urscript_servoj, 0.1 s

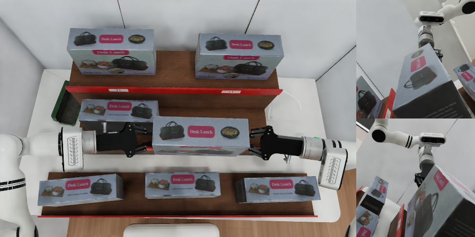R joints 21 88 -68 -50 -69 -106 48, 340 -193 309, 19 96 -22, 81 -2 58, 23. L joints -22 -105 69 79 82 94 -74, 345 70 310, 16 -95 -28, -85 2 -53, 23. Camera 161 13 955, 35 -3 -94, 0 -100 3
servoj([0.3672, 1.5440, -1.1847, -0.8791, -1.1972, -1.8441, 0.8395]) # right
rq_move(157) # right
servoj([-0.3806, -1.8298, 1.2079, 1.3867, 1.4259, 1.6370, -1.2853]) # left
rq_move(155) # left

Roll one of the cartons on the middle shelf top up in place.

servoj([0.3500, 1.5224, -1.1838, -0.8956, -1.2309, -1.8058, 0.8299]) # right
rq_move(154) # right
servoj([-0.4112, -1.8833, 1.2711, 1.4826, 1.5358, 1.5443, -1.3681]) # left
rq_move(154) # left
